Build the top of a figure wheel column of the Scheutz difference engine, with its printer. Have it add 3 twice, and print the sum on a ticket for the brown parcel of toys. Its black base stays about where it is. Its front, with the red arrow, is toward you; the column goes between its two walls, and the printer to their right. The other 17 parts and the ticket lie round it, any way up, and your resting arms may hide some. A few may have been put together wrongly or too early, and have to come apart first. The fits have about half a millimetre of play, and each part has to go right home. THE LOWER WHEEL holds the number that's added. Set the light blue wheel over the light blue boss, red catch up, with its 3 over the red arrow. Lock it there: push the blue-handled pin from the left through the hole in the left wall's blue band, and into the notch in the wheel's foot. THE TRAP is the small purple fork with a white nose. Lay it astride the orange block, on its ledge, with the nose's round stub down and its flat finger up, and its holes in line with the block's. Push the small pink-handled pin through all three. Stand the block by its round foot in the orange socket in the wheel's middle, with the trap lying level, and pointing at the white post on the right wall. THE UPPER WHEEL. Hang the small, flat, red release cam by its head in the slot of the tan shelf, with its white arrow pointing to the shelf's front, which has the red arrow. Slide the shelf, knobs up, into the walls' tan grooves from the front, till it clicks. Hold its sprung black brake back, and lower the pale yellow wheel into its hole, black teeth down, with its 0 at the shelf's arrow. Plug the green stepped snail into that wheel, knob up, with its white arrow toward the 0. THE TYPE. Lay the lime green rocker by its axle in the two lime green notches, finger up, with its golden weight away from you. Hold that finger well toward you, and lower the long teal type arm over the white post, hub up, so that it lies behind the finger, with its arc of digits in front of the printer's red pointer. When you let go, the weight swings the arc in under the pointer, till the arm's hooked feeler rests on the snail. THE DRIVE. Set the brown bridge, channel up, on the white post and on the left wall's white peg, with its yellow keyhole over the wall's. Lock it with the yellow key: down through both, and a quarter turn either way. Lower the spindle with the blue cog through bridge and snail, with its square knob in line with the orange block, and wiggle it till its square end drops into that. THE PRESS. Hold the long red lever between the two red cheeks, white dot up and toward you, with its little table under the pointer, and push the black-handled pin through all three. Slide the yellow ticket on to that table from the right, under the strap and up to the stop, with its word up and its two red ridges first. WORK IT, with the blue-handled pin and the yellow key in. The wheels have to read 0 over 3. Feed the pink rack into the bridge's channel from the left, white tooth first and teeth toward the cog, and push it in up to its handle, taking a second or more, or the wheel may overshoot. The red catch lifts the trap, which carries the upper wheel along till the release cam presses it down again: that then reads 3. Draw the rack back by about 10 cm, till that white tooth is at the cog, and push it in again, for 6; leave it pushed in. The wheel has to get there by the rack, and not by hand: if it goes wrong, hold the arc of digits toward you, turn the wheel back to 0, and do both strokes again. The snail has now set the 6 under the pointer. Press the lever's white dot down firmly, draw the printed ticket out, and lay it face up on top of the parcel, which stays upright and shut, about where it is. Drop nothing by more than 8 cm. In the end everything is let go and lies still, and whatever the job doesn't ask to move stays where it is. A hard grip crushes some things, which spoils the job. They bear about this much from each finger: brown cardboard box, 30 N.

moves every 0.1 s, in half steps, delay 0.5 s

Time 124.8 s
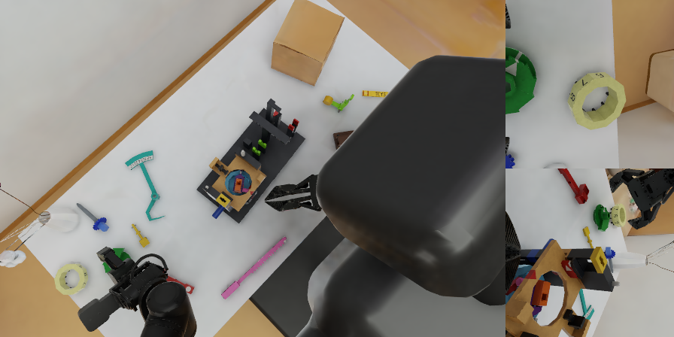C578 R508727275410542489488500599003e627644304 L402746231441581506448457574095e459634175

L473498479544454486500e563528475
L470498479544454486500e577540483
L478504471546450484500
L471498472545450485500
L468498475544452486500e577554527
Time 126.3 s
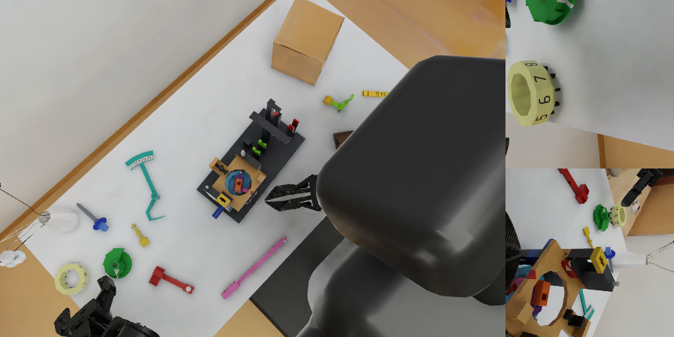C578 R508727275410542489488500599003e627644304 L383747220446573541434494425095e491654182

hold
hold
hold
hold
L490510510
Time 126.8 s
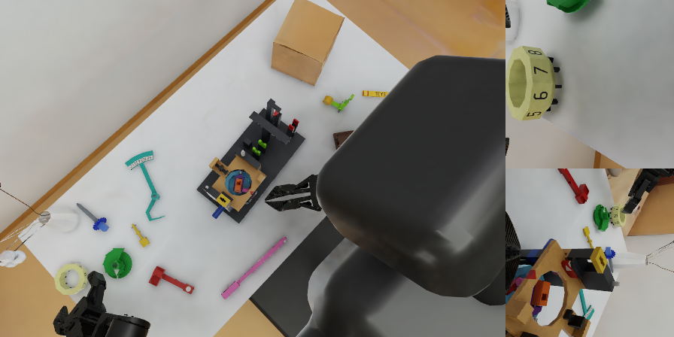C578 R508727275410542489488500599003e627644304 L378750222444571542440500420095e487657192

L482520516
L482512513
L485510510e479500536
L485514510500500503500e477498541
L483510517
L487510510
L487506504
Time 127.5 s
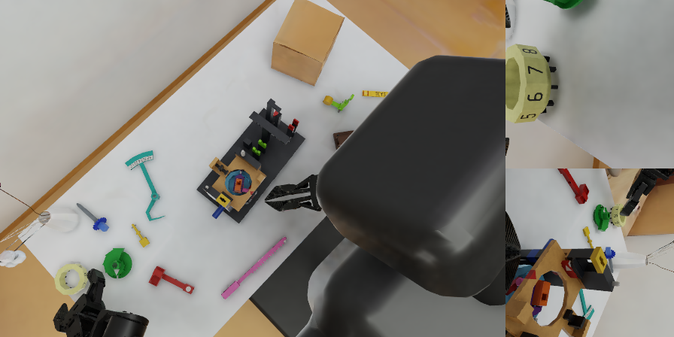C578 R508727275410542489488500599003e627644304 L376753224444571542441501420095e483656195

L489506503
L490506504e476492519
L490508504e473490519
L487504510
L492502503
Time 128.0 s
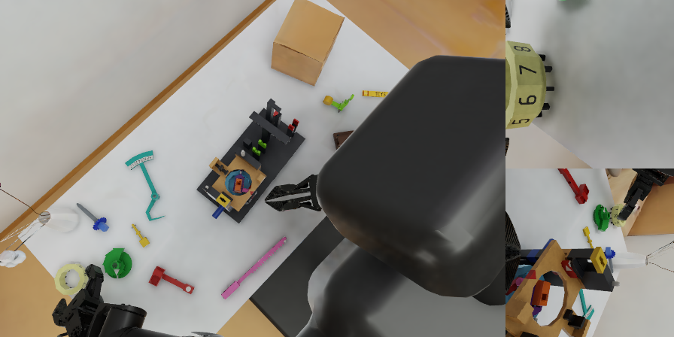C578 R508727275410542489488500599003e627644304 L373756227443571542441501419095e478655200

L493498499500500500467
L497500497500500500467
L496498499499500501472
L499500499499500501484
L499498499500502500484
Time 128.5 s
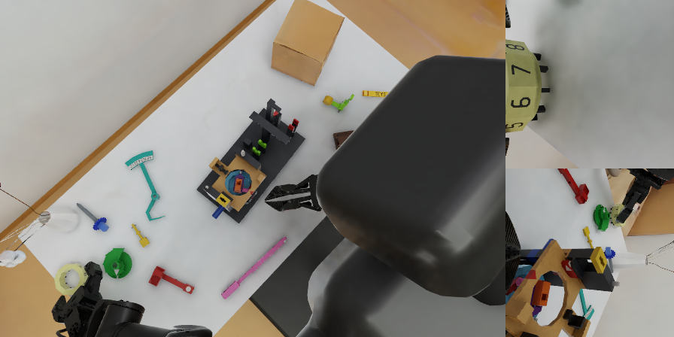C578 R508727275410542489488500599003e627644304 L372758228443570542441501420095e473653203

L500500500500500500483
hold
hold
hold
hold
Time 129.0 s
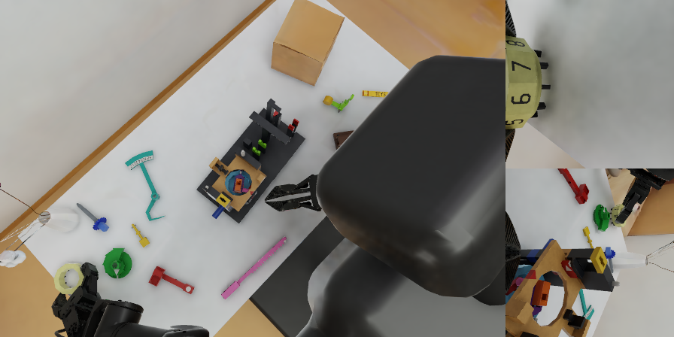C578 R508727275410542489488500599003e627644304 L372758228444571543440501420080e472653203

R496486490507486496525 L500474500
R490472479514474494525 L500448500
R480452478523458497519 L533430512494510494490
R478448474527446495508 L568430524490518485490
R476444482531440494500 L590430539487528476490
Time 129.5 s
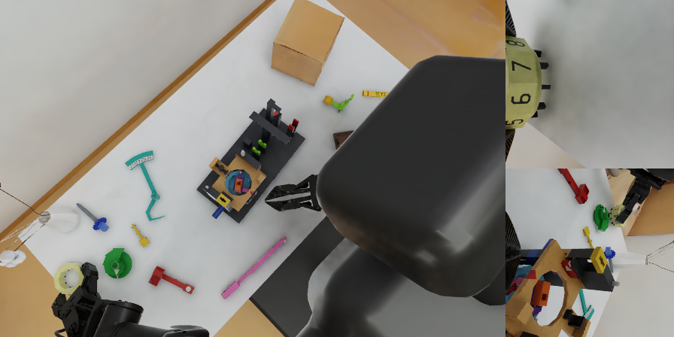C578 R508727275410542489488500599003e627643306 L371758228443571542441500420080e475654203

R476446482532438495500 L597432543485534472490
R473446485532438495500e451504548 L600434543487538471490
R474450484532440495500e437512539 L605442540488542469490e479484433
R469448481531440497500 L611452532491546472490e473478421
R470448477531438497500 L619462523492550473490
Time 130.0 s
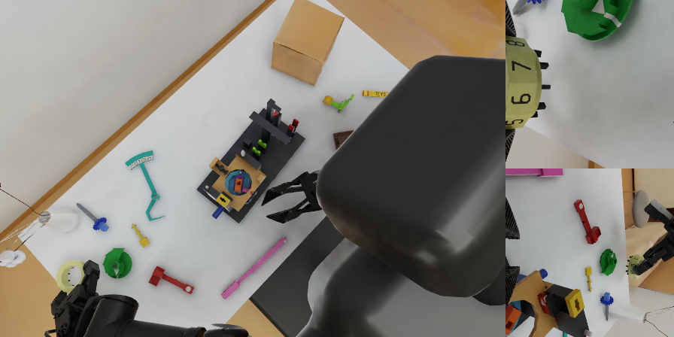C578 R506720267425555463448485584028e624641316 L385744232459580544432505427080e487658200

R464444479532438498500 L626476513497550480490
R466444475532436495500 L623480508503550489490
R461450465531438497500 L633488500506548497490
R457458458530442498500e350504497 L633492498509548505490e555470417
R467498460518464501500e405510481 L639494495512548511490e569460411
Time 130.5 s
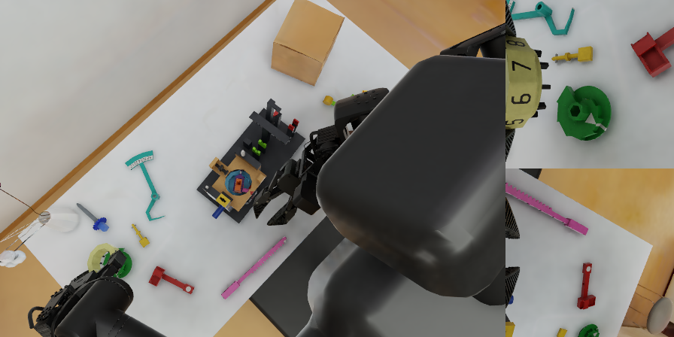C578 R504710261458573447410474535028e607642327 L414729243501589545413523457080e489655186

R472532462506488503500 L636494489509546520490
R494532480 L638494492509542525490
R498508490 L641494495509540525490
R499500496 L638494492506534523490
L633494492505530521490
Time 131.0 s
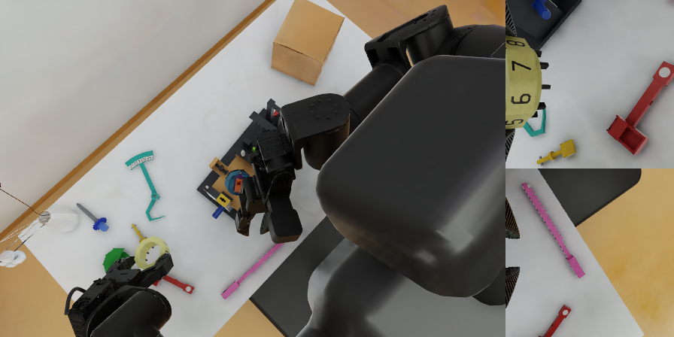C578 R497701252487588453405476481028e580644331 L445724245520587546402522501080e499648169

L610494495502522516490
L588496496500514508490
L545496502501506504490
L518498501
hold
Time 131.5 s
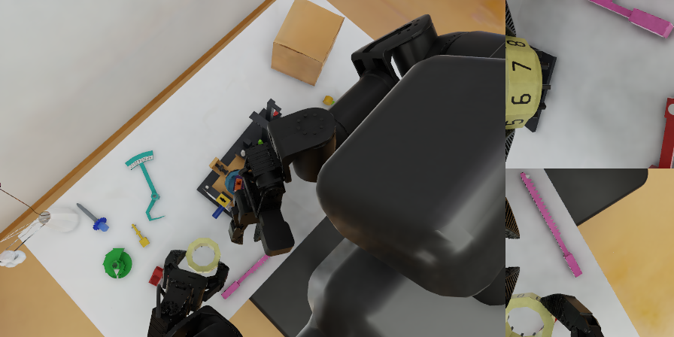C578 R497706250489588454405477480028e575646329 L476722244513588546406495534080e517636153

hold
hold
R497510494
R497520489499498501500
R498522487
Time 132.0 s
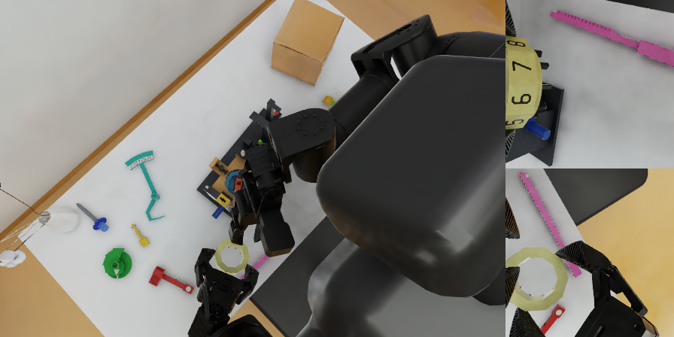C578 R497706250489588454405477480028e575646328 L487722244512588546409492540080e523629149

R501522490
R500518489
R500516492
R498514493
R498514493
R498512493
R498512493
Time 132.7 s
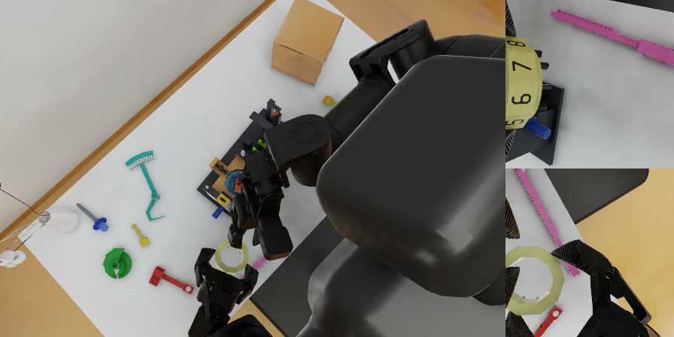C578 R496711247488588453405476480028e574647327 L487722244512588546409491540080e523629149

R500510494
R500508494
R499508496
R500506497
R500506497
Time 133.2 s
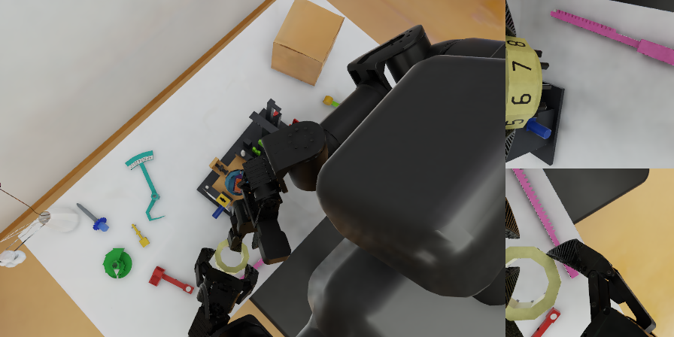C578 R496714246488588453405476480028e574648325 L487722244512588546409491540080e523629149

R499506496
R499508496
R500508494
R501508496
R499506496
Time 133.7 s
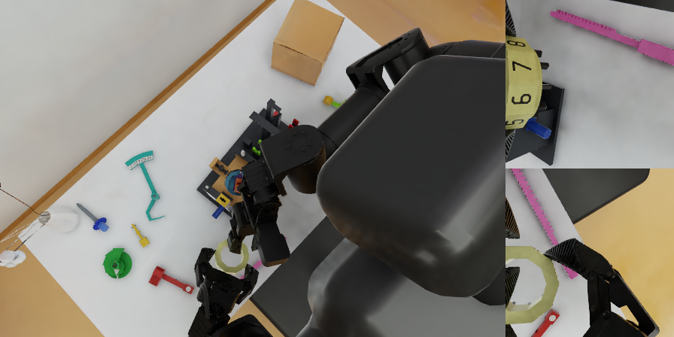C578 R495716245488588453405476480028e573648324 L487722244512588546409491540080e523629149

R499508496
R499508496
R500506497
R501502499499500501476
R501500499499500501476
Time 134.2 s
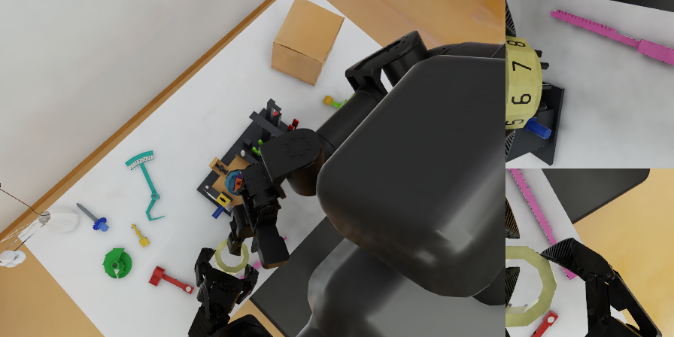C578 R495718244488588453405477480028e573649323 L487722244512588546409491540080e523629149

R503502503500500500484
R500500503500500500493
R500500503500500500493
R500500503500500500493
hold
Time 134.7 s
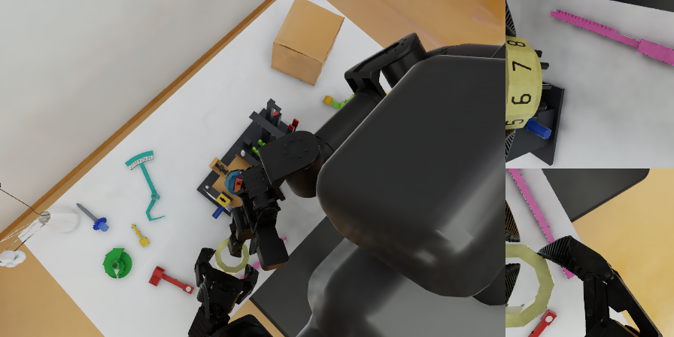C578 R495719243488587453405476480013e572649322 L487722244511588546409491540080e523629149

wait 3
L500500500500500500516
L500500500500500500516
L499500499500500500513
L500500497500500500507
hold
hold
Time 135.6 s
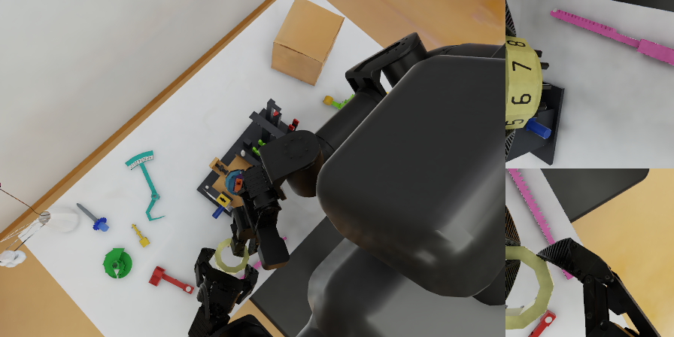C578 R495719243488587453405476480013e573649323 L487722244512588546409491540081e523629149

hold
hold
L497480489
L494460477
R505468515501512496490 L492444468
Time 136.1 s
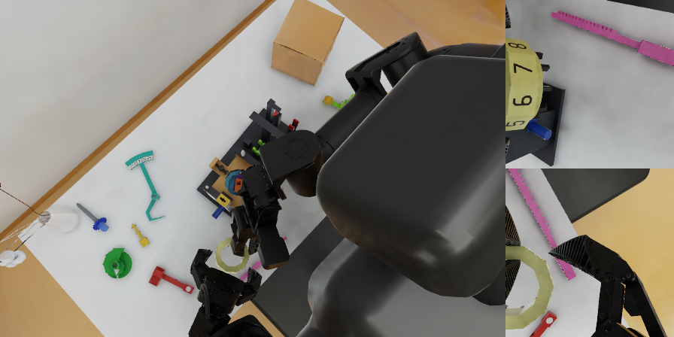C578 R495719243488587453405476480013e573649323 L487722244512588546409492540095e524627148

R508438532504522493490 L491436463
R508424555504536490490 L495462476
R510426573505548486490 L498490490
R507446593508554483490
R503464600508556483490
R499484610508558483490 L491496533497518503460
R495496615508558483490 L484492565496536504460
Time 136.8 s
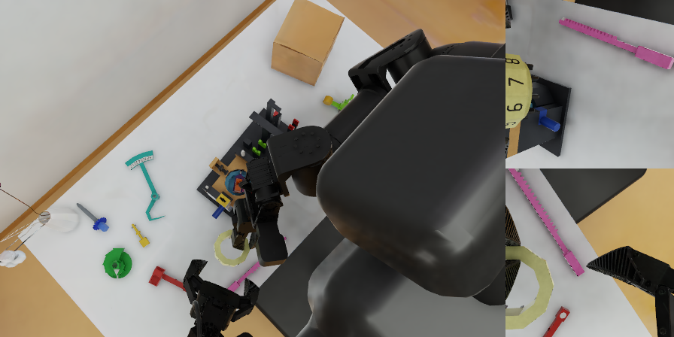C578 R496709250486589458402482495013e575648324 L485710238512588546409491540095e524621144

R496540579507548484490 L473484594499552510460
R495580543507540487490 L472486595497560511460
R504582507503524491490e517534439 L471488591497564514469
R506566494500510494490e526530444 L470488585497564514479
R508538491499504496490 L470490580496564513490
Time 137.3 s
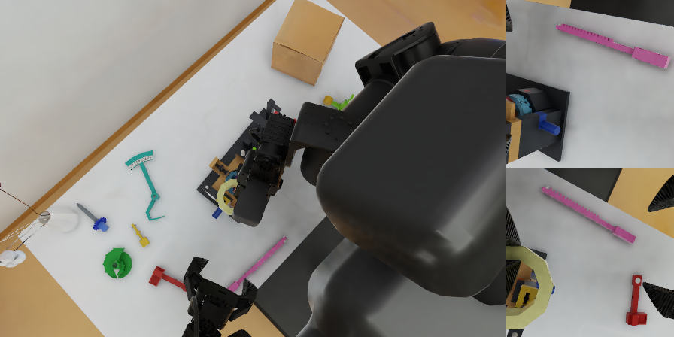C578 R497701277483595473411497545013e578648325 L485709243517589542414492551075e515625147

R507512496 L472488578497564514500e366514599
L470488577497564514500e375502607
L469490573495564514500
L470490577496562513500
Re507506487 L476490582497562511500e398460632
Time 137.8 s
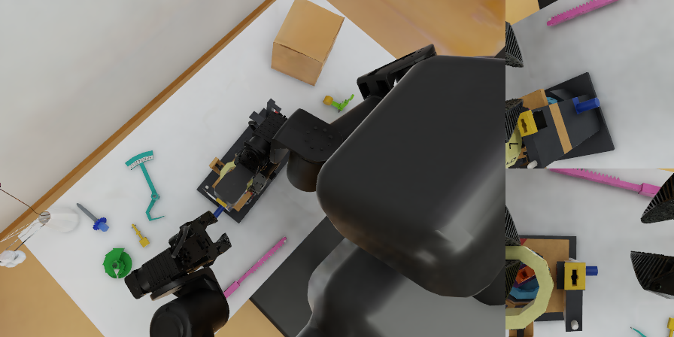C578 R496717283485597480421501561013e579652318 L481707263529593524457490590030e482640164

Re508506486 L475500584495564514500e408448645
R503504494 L473508585495564517500
L493528582495560514500
L509548578495556511500
L511558544496534507500e506480595
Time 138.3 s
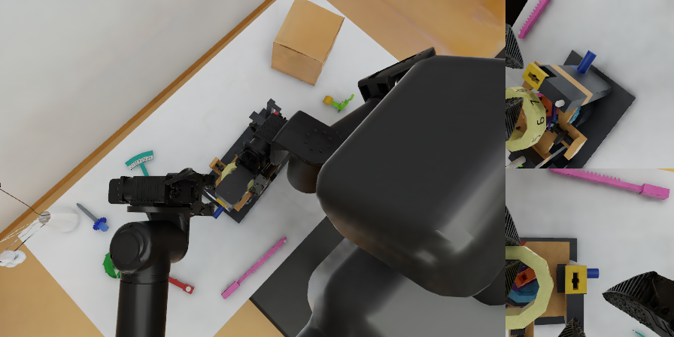C578 R496716283484597480421499561013e579653317 L477705281529596503515492599029e459641193

L506556514499514504500e499480547
L493534496497506506500
L497510497
hold
hold
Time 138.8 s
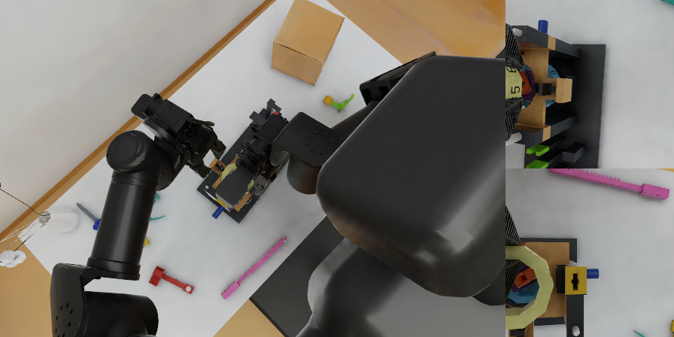C578 R496717283484597480421500561013e580653315 L479714300518598489560498580029e450634224

hold
hold
hold
hold
hold
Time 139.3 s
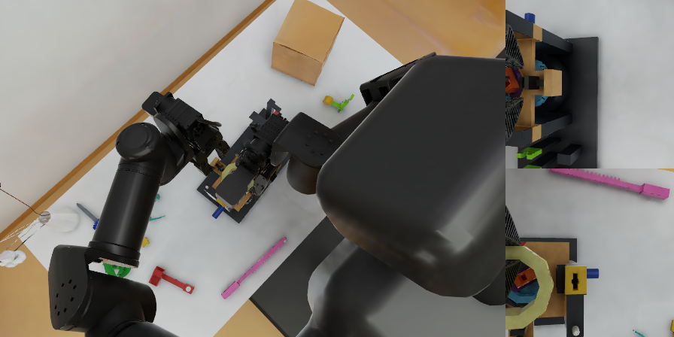C578 R496717283485597480421500561013e580653315 L478718299516598487562500578029e450632229

hold
L503516497
L506528497
L508526494497500497500
L507520496e493486513
L507518498e489482512
L497516497
L500514497
L503506500500500500479
L503502500501500499479
L503502500501500499485
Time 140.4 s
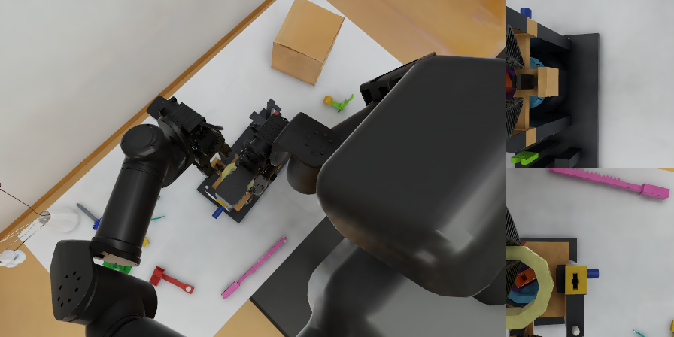C578 R496717283485597480421500561013e580653315 L479724298516598486562501578029e450632231

L503502497500500500493
L503502497500500500493
L501502499500498500493
L497502500
L496502501e493486510
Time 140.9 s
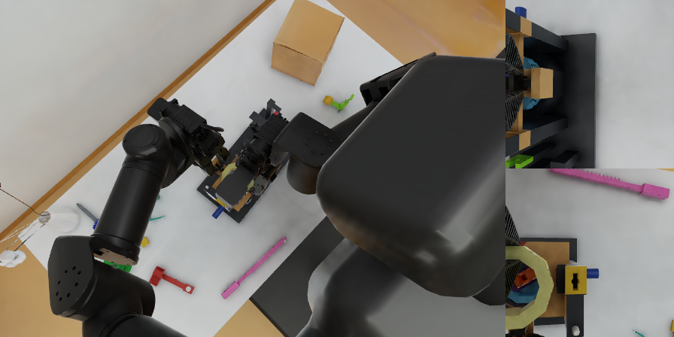C578 R496717283485597480421500561013e580653315 L479725298516598487562500578016e450631232

L494500503e492482514
L492500506
L490500507
L492502506
L494502503
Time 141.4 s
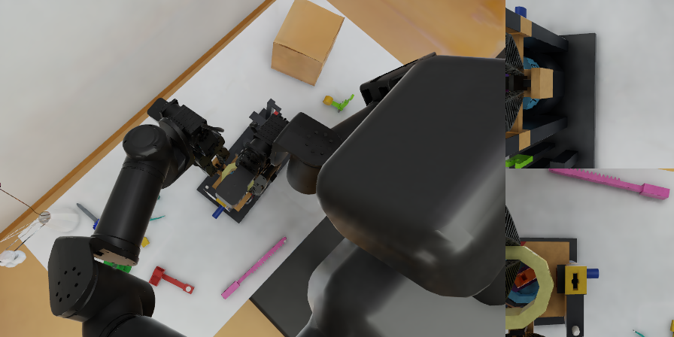C578 R496717283485597480421500561013e580653315 L479725298517598487562500578016e450631232

Le496492507
Le496492507
hold
hold
hold
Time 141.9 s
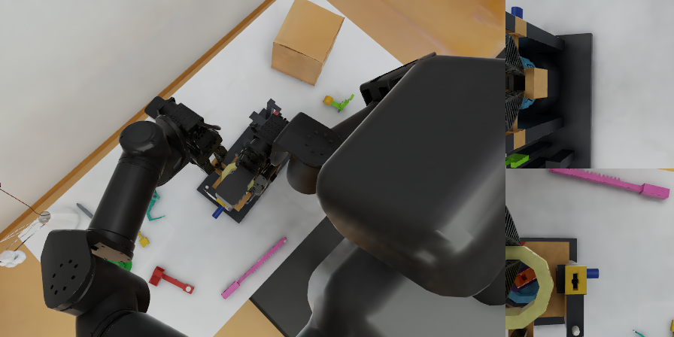C578 R496717283485597480421500561013e580653315 L477725300517598487562500578016e449628234

R500504500
R500506500
R499508499497500500490
R499506499
R499508501
R500510500
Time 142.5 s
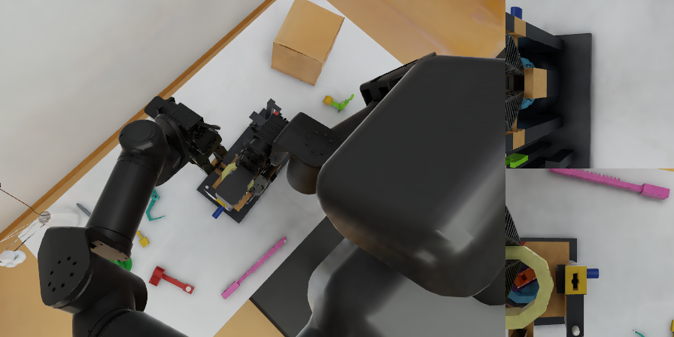C578 R496717283485597480421500561013e580653315 L477725300517598487562500578016e448627234

R500510500
R500506500
hold
hold
hold
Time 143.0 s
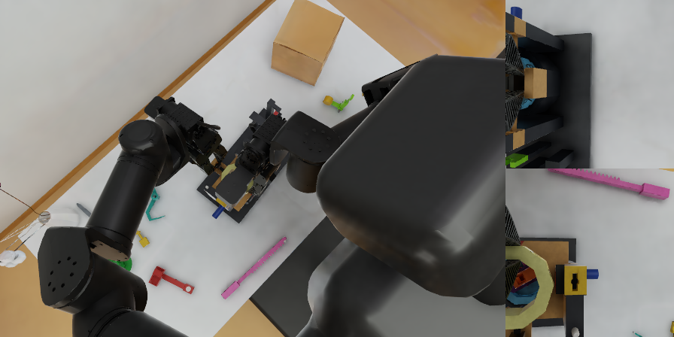C578 R496719283485596479421501561013e581654314 L477725300517598487562500578016e448627234

hold
R500504500
R501508499
R501508499
R501506499
R500506500
R500508500
R500508500
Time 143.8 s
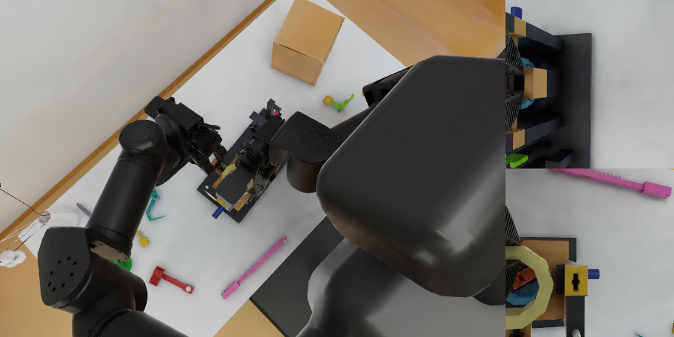C578 R496721282485596479421501561013e581654314 L477725300517598487562500578016e448627234

R500508500
R500506500
R501508499
R501508499
R501508499
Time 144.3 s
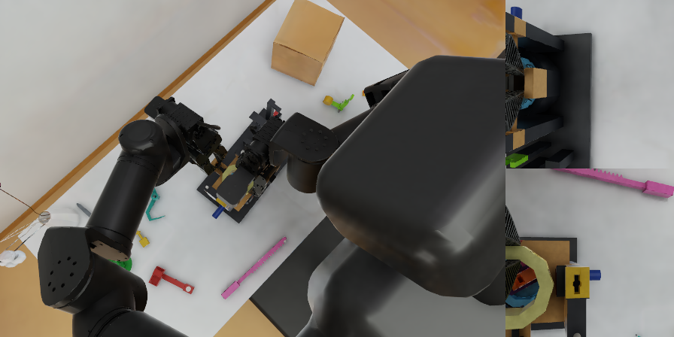C578 R496722283485596479421501561013e582654313 L477725300517598487562500578016e448627234

R500506500
R500508500e494498506
R500508500e494498506
R501508501
R504508501500498497490
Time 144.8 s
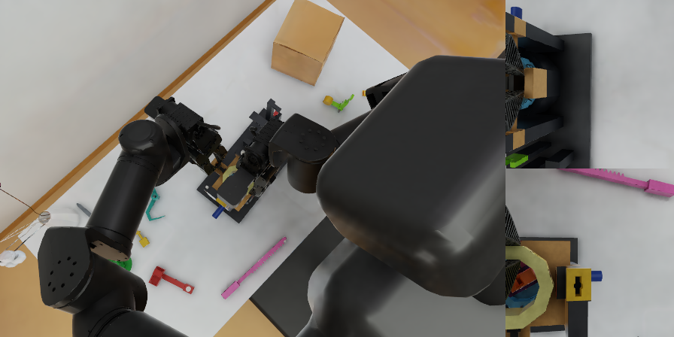C578 R496724282484596479421501561013e582654313 L477725300517598487562500578016e448627234

R506508500
R506506500
R506506500
R504506501
R504506501
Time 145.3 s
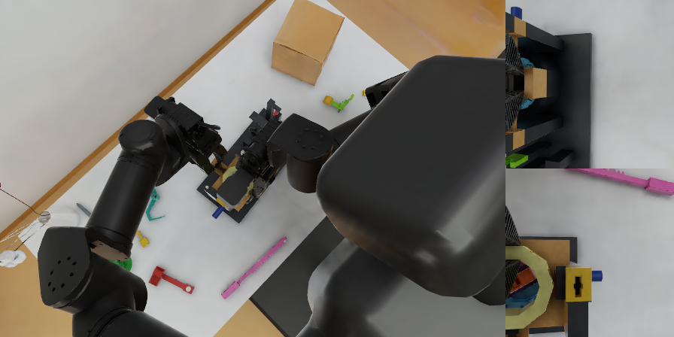C578 R496726282485596478421501561013e582654313 L477725300517598487562500578016e448627234

R506506500
R500500500
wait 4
R501502499500500500514 L504500496
R501502499500500500512 L510500493
R503486503500500500510 L506500494500500500514
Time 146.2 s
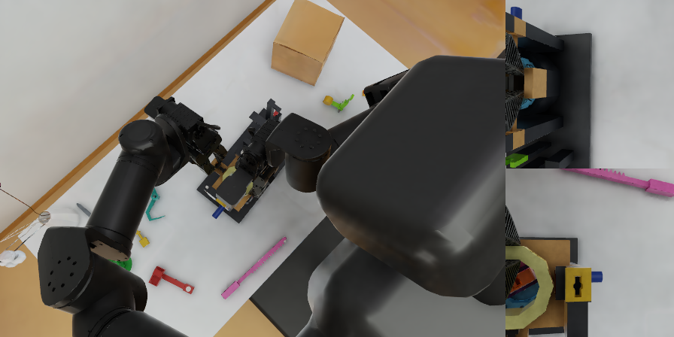C578 R496726282485596478421502561013e582654313 L477725300517598487562500578016e448627234

R506470506 L501500499500500500512
R506454514 L499488501500500500509
R507446518 L496474504e486476506
R533466529 L492456511e480468506
R560490538 L485448513
R594504549 L453468494504512501513
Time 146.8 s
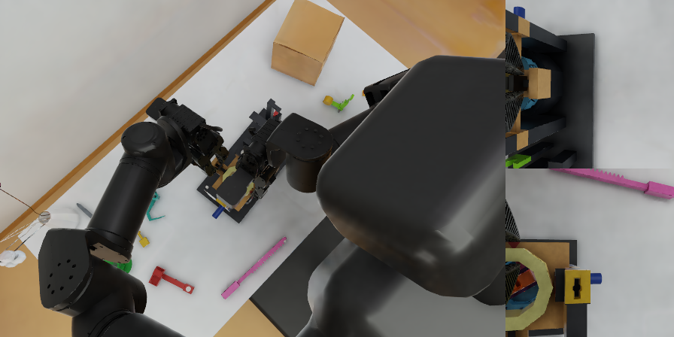C578 R497723282486596478421502561023e583654315 L478725299516598487562500579023e448627233

R611504552 L420490479507522501513
R620506557e636460514 L381502465509534503509
R620508557e635446510 L369502460511544503500
R613526550 L358498457516550504500
R603540546 L362496459516558504500
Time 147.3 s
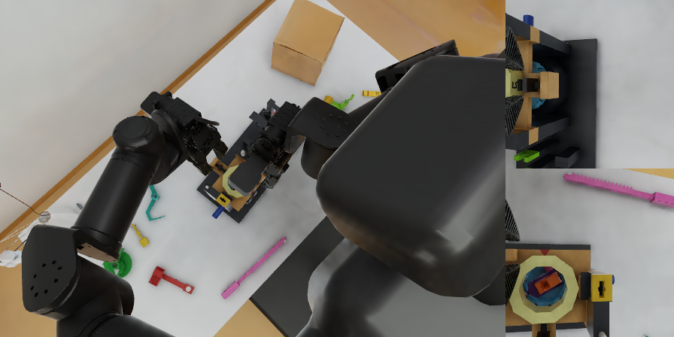C578 R507716289485596478420501560024e593649321 L476717298517598487566499575029e444622233

R583542535 L369498454517562503500
R563536527 L377498451518566501500
R534520514 L383510420518576501500
R516506507 L389518393520584502500e462454378
L410530363518590501500e473464349
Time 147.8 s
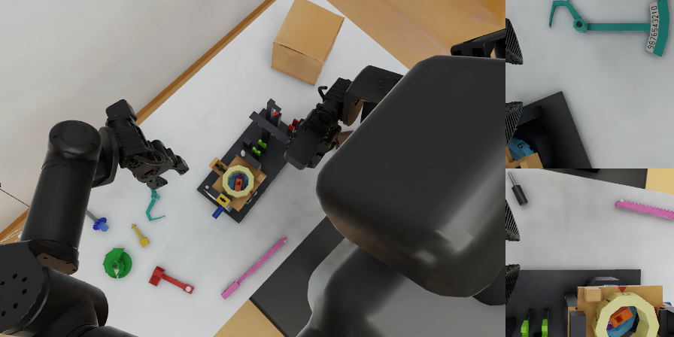C578 R533720302484596478420501560024e619639325 L443720287510599492592494540037e438613229

L433538347518590498500e488474339
L453546335514584497500e503484350
L463550337511570497500e516496377
L466550359508548497500
L462548380508538500500
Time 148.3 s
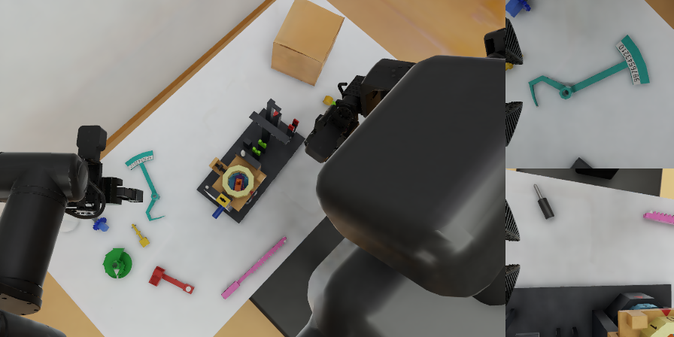C578 R541725305485596478421502561024e627633325 L417723273506600505599495487037e434605214

L475554423506522500500
L491560458500508500500
L504536493
L504512499
hold
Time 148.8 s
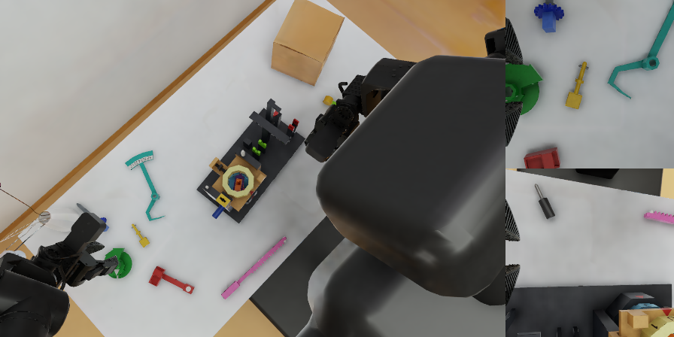C578 R541725305485596478421502561024e627633325 L406734239511598513574501432037e434605189

L503498506
L503498506
L500498506
L499498504
hold
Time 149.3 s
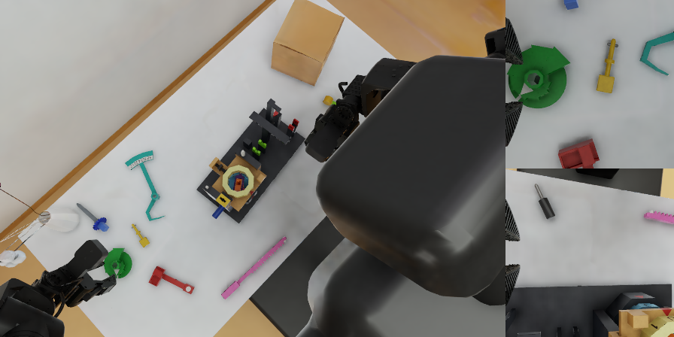C578 R541725305485596478421502561024e627633325 L404742233512599512571500430037e436609190

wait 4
L499518504
L497532506
L500526500
L500524497
L500524500
L503526500499500499500
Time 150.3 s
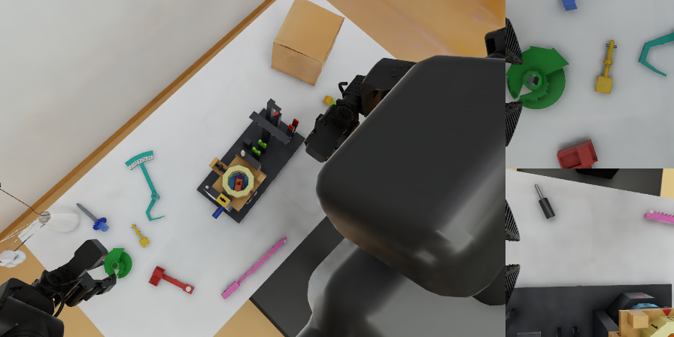C578 R541725305485596478421502561024e627633325 L404743234512598513571501430037e436610191

L500522497
L500516497
L501512496
L501512499
L501514499
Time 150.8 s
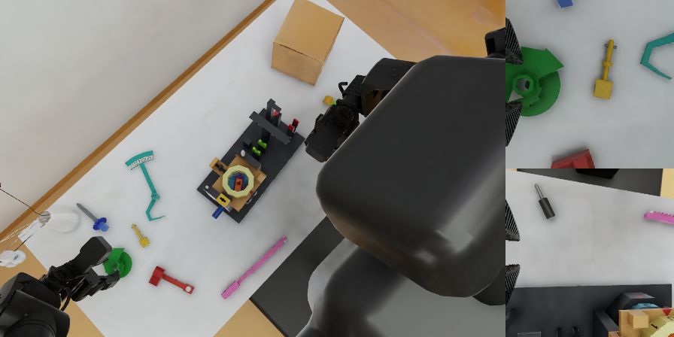C578 R541725305485596478421502561024e627633325 L404749235512598513571500430037e437615196

L501514499
L501510499
L501506499500500500470
L500502497500500500470
L500502497500500500478
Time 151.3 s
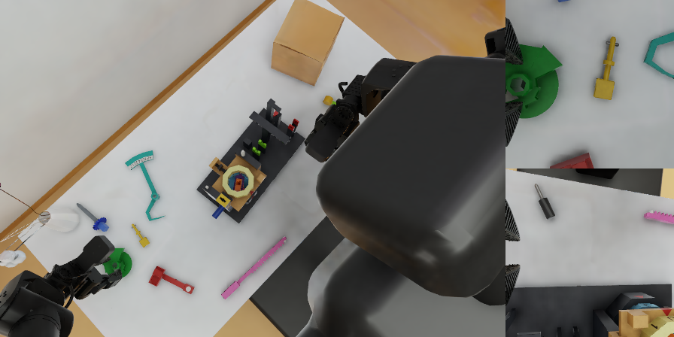C578 R541725305485596478421502561024e627633325 L404752235513598513571500430037e438619199

L500502497500500500487
L500500497500500500487
L499500499500500500487
L500502500
L500502497
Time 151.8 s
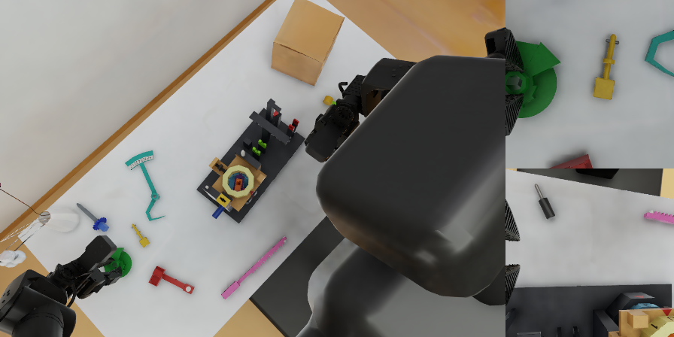C578 R541725305485596478421502561024e627633325 L405754235513598513571500430022e439620200

L500500497
L500500500
L500474500
L499446499
L491408497500494500490
L489384497500490500490
